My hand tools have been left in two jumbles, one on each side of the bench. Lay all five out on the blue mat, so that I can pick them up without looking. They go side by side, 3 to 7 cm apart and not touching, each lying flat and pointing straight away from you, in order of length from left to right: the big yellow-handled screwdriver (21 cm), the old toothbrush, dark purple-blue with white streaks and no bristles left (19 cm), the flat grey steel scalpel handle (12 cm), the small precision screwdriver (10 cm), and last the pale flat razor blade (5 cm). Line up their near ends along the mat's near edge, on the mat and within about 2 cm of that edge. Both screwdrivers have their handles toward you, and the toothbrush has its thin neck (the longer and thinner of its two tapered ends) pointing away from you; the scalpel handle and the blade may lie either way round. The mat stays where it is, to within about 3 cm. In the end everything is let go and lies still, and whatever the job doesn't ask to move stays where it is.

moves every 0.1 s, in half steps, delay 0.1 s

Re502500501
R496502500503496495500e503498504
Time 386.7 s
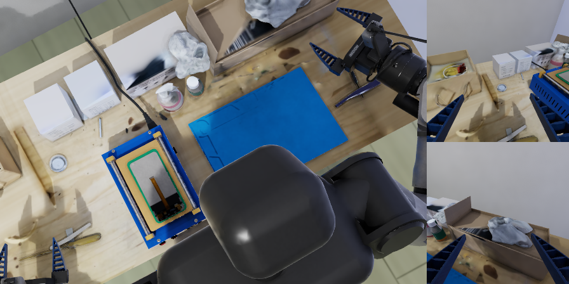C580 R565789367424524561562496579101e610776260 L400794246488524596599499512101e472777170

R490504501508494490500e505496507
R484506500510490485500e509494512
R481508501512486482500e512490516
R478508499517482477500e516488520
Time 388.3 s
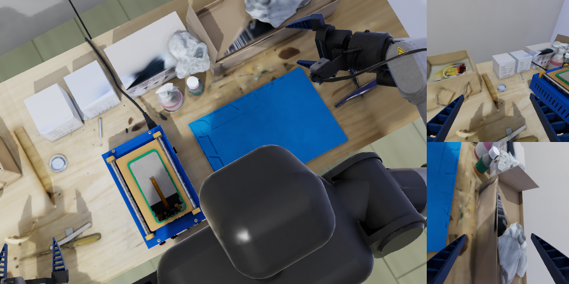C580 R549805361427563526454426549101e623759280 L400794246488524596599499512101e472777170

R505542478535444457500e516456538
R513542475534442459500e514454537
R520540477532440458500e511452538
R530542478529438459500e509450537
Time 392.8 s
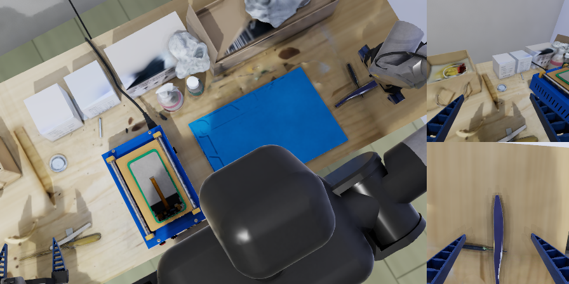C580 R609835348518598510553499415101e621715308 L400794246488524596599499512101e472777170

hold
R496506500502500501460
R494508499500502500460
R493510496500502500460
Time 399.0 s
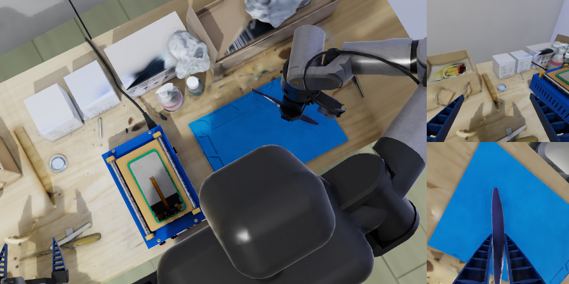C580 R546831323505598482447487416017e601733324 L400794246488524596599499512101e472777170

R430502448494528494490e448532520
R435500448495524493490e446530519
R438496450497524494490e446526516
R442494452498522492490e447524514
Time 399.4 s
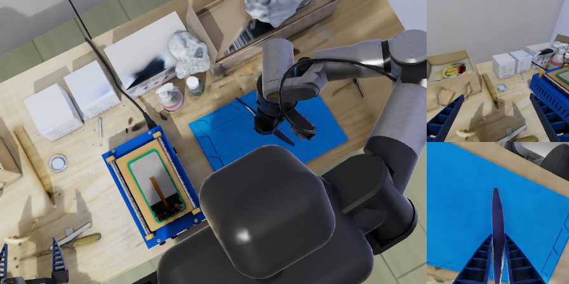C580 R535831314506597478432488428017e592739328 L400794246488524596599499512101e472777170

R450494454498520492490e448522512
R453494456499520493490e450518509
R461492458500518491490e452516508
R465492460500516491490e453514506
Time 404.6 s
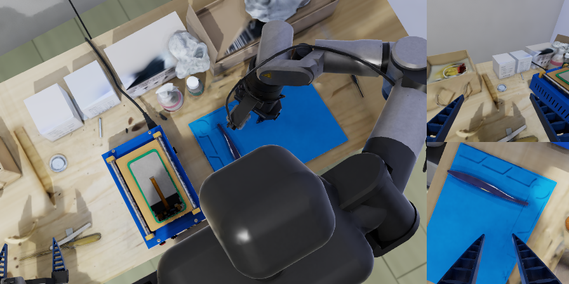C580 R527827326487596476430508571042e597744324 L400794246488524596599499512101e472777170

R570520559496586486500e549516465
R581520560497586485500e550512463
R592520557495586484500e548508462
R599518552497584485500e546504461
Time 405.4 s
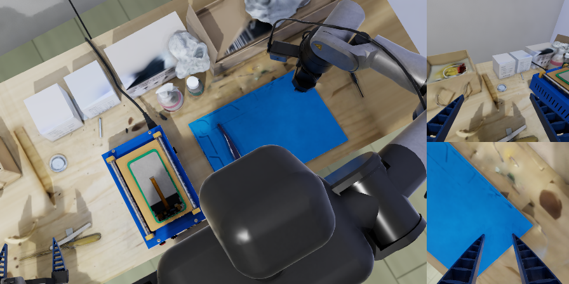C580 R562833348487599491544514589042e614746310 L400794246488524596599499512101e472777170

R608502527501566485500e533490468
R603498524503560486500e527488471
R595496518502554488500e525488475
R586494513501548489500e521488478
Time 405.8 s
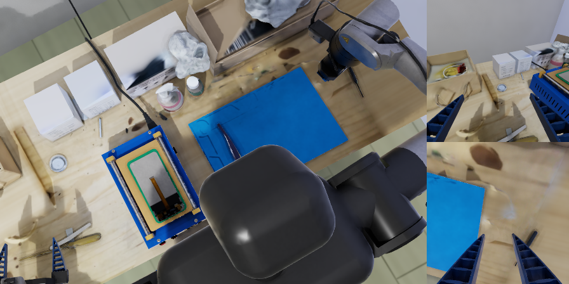C580 R582832353494600497579506561042e620744304 L400794246488524596599499512101e472777170

R574494511503540490500e517490482
R560494508503530490500e513490484
R544494503501522494500e510492490
R526496503502514496500e506494494
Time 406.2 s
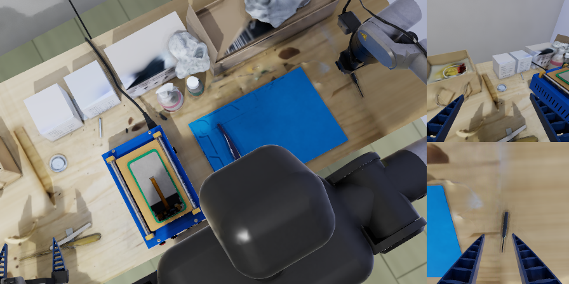C580 R594831355499600500591501542042e623742301 L400794246488524596599499512101e472777170

R513498501501506498500e504498497
R504500500
hold
hold
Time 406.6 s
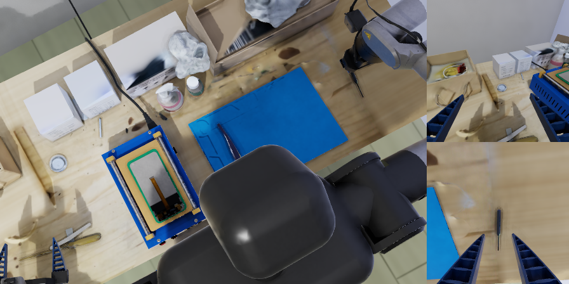C580 R595831355500600500592500539042e623742301 L400794246488524596599499512101e472777170

hold
R501530498500504500482
R502560496500506500482
R498560495497506501490
R496540498e490508510
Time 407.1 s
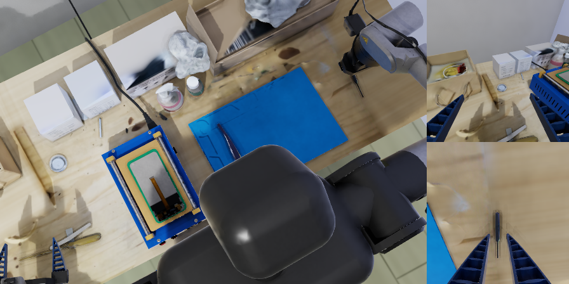C580 R596839354500600500593500537025e622746301 L400794246488524596599499512101e472777170

R496530503e492500511
R504516502501500498475
R502506501500500500475
R499500502500500500489
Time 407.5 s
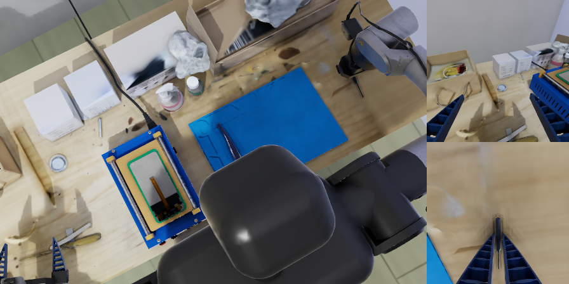C580 R596843355500600500593500537007e620747302 L400794246488524596599499512101e472777170

R499500502500500500494
R500500500500500500494
R500502500500500500494
R500462500500494500494
R500422500500486500494
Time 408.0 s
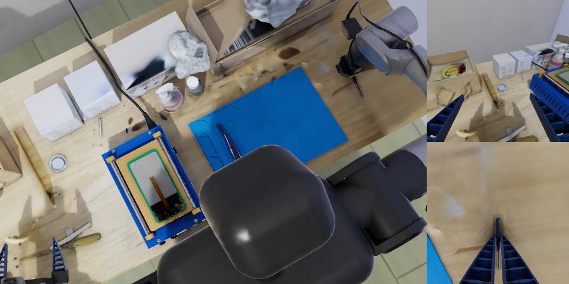C580 R595838355500600499592500539007e622742302 L400794246488524596599499512101e472777170

R503400504503476499494
R504402500501470498494
R504442500499482497494e510436508
R504482502e501466507
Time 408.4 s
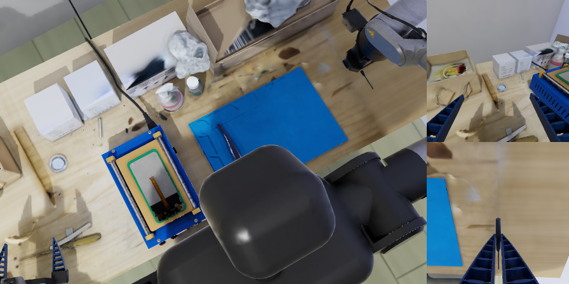C580 R595823355500600500586500552007e625733302 L400794246488524596599499512101e472777170

R504500497
hold
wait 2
R496500498500496500494e500498500
R488506493500486500494e499502502
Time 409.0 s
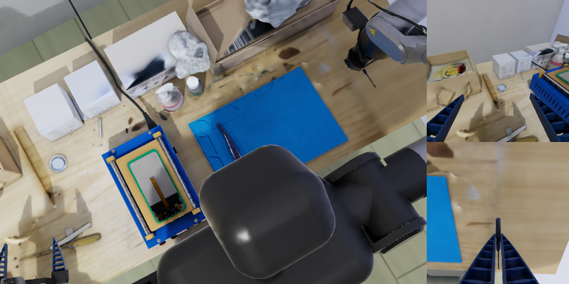C580 R595824355501600500585500553007e625730303 L400794246488524596599499512101e472777170

R477512488497474501494e495506504
R464518483497462501494e492510510
R452522476498450499494e489512512
R440526467496438500494e486514517
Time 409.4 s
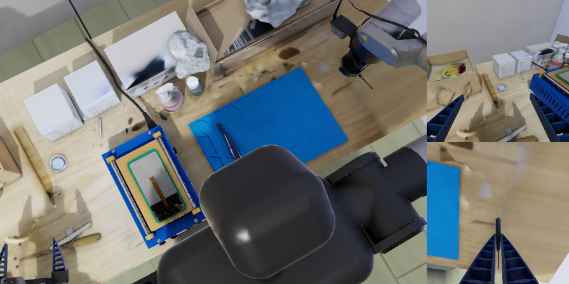C580 R589827351502600499568500573007e623732305 L400794246488524596599499512101e472777170

R432526463496428500494e482516520
R426526460497420501494e479516522
R419524451496414503494e478516524
R417520448496408503494e474514527
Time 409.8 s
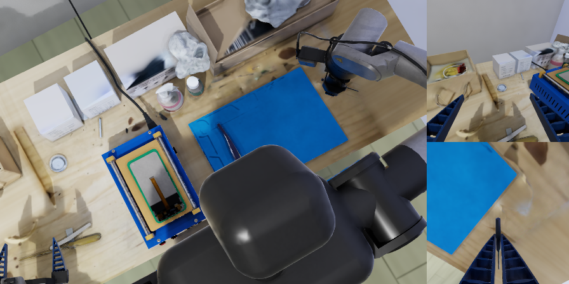C580 R576832343503600497518502598007e619734309 L400794246488524596599499512101e472777170

R416516445496404503494e470512529
R419512440498400504494e468510530
R424508435500398504494e469506528
R430504432500398504494e468504530
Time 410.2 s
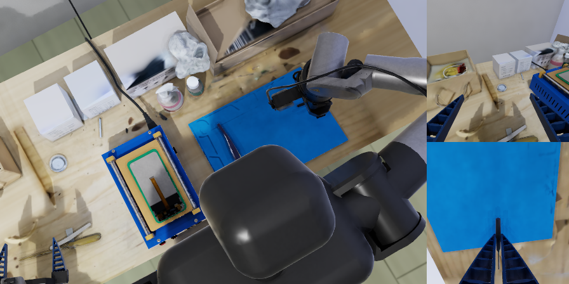C580 R560835331503600498448503585007e613736315 L400794246488524596599499512101e472777170

R437500431498398504494e465500531
R443496433498402504494e463498530
R454494434500406504494e466494529
R464490437501410503494e468492526
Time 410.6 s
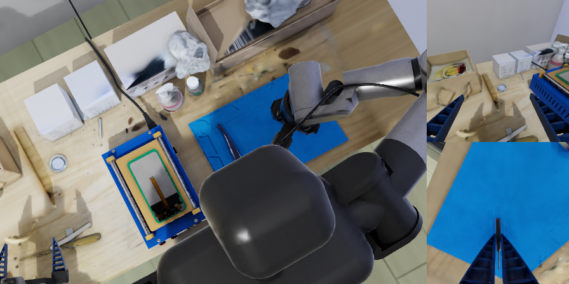C580 R549835317502600499404502529007e607736320 L400794246488524596599499512101e472777170

R474490440501418503494e469490524
R480488446501426503494e472488521
R488488450499434502494e475488516
R493490459499444502494e479490514
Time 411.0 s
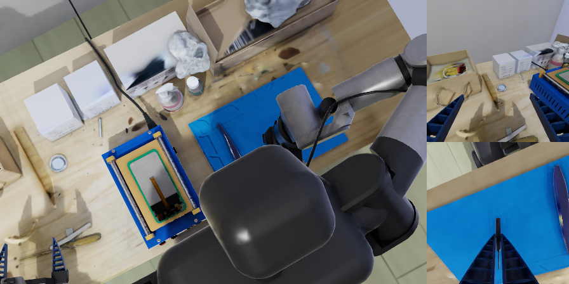C580 R546833306500600500403500475007e602734324 L400794246488524596599499512101e472777170

R497492469500456500494e483492511
R497492476500468500494e486494508
R499494486502480501494e493496505
R500498496502492501494e496496503
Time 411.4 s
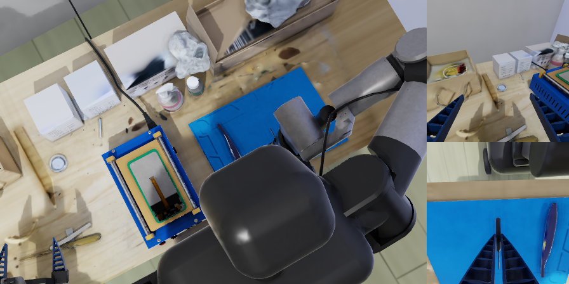C580 R545831301500600500412500453007e599732326 L400794246488524596599499512101e472777170

hold
hold
hold
hold
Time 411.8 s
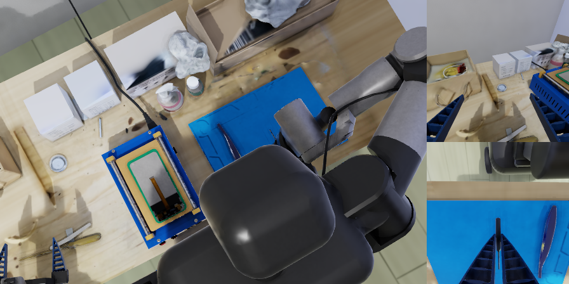C580 R545831301500600500412500452007e599733326 L400794246488524596599499512101e472777170

R501530494
R504558489
R510552485
R508534490
R504526497
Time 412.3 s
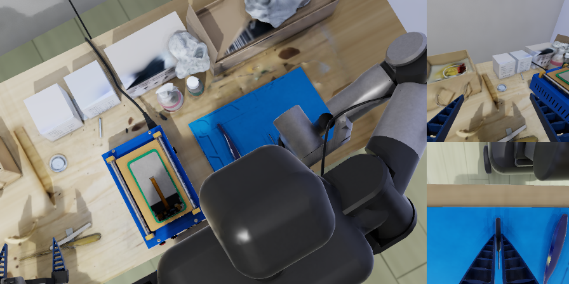C580 R546840299499600501412500452007e598738326 L400794246488524596599499512101e472777170

R504516497498502499514
R504506497498500499510
R502502501500500500507
hold
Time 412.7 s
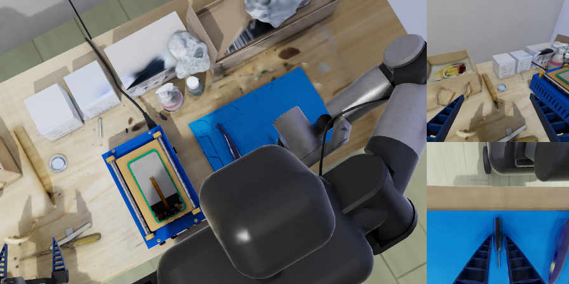C580 R546842299499600500412499452017e598739325 L400794246488524596599499512101e472777170

hold
hold
R510470531
R519440561501502498500
R519440579505508498540
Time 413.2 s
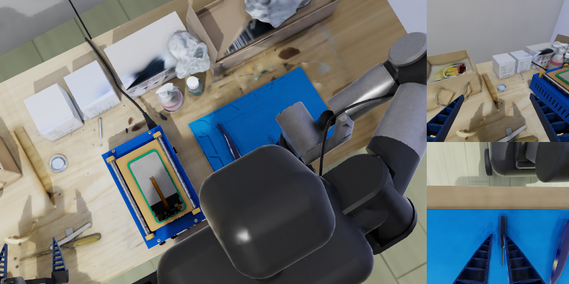C580 R549837304501600499412500453017e600734325 L400794246488524596599499512101e472777170

R518456571508514498540
R523464567507516495540
R514478542505508496520
R514480544506508497508
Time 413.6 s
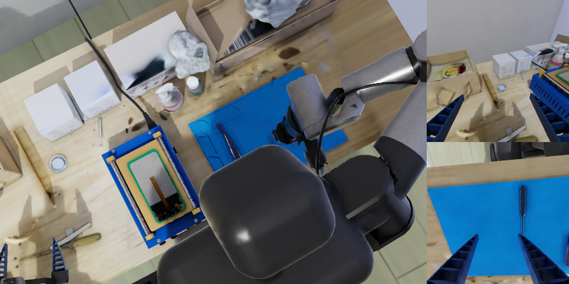C580 R552830316504600502408504461069e605723323 L400794246488524596599499512101e472777170

R524474552505512496500
R531468567507516495500
R515480543505510498500
R517480539505510498500
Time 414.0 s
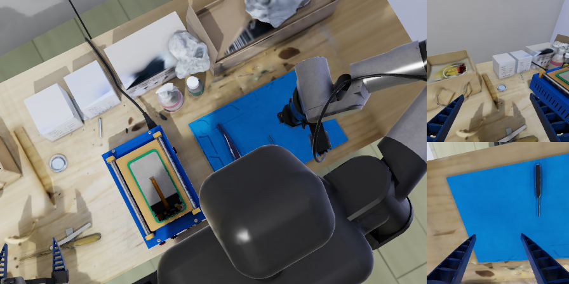C580 R557825325507600505405508469069e608718322 L400794246488524596599499512101e472777170

R528474549505512496500
R535468565506514494500
R519480540505510496500
R522478539506510497500
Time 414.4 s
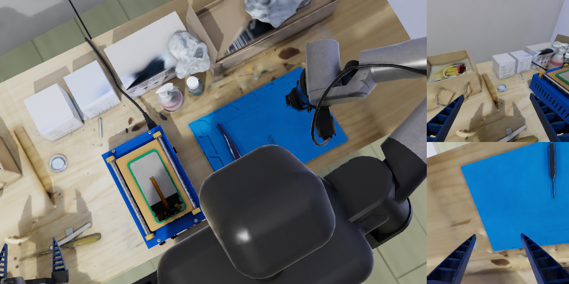C580 R563821334510599507403512477069e610714319 L400794246488524596599499512101e472777170

R531472547505512496500
R538468555506514494500
R523478538505510496500
R537466541507512495500
